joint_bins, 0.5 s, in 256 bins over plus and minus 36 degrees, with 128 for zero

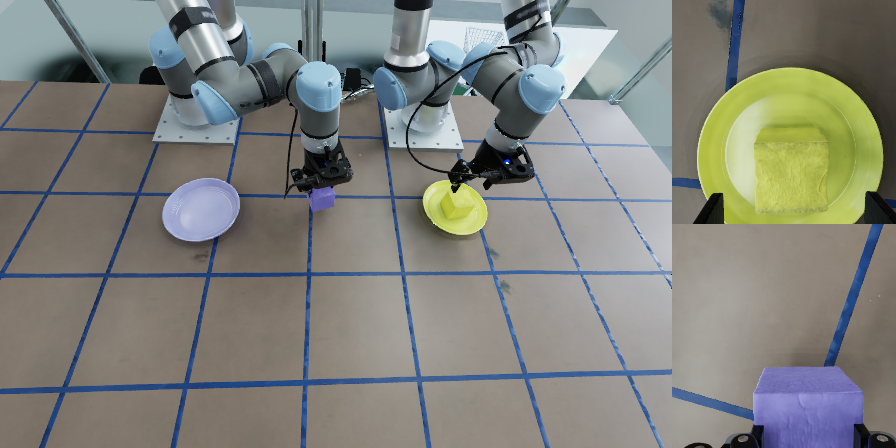R joints 124 -75 115 -132 -91 16, 360 28 94, 0 0 -100, 31 -95 0, 52. L joints -61 -79 -140 -50 90 21, 351 414 108, 0 0 -100, 12 -99 0, 87. Camera 814 22 708, -50 6 -86, 2 100 6

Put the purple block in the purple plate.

60 93 165 125 130 115 34 128 128 128 128 128 128 255
